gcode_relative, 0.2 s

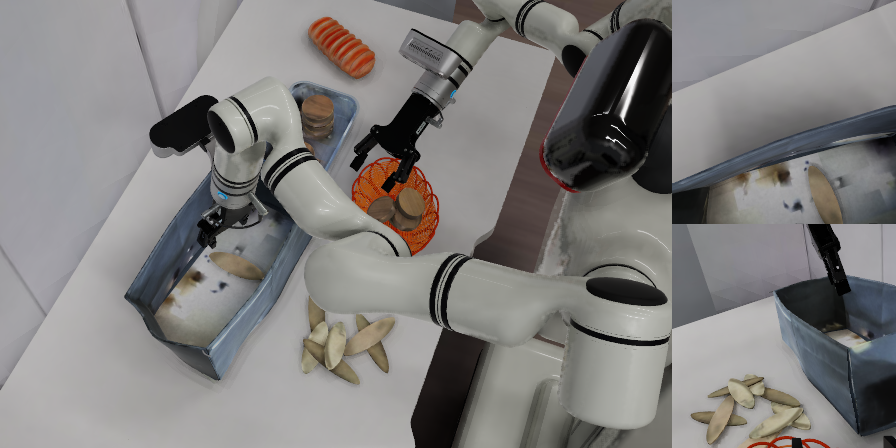R 347 -136 103, 28 86 -43, 90 -38 -19, 61. L 491 71 162, 23 -7 -97, -41 -91 -3, 49. Camera 98 595 1227, 20 -47 -86, -92 -39 0

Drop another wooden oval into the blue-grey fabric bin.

T2 G91 G1 X-0.2 Y0.4 Z0.0 A0.0 B0.0 C0.0 S49.8
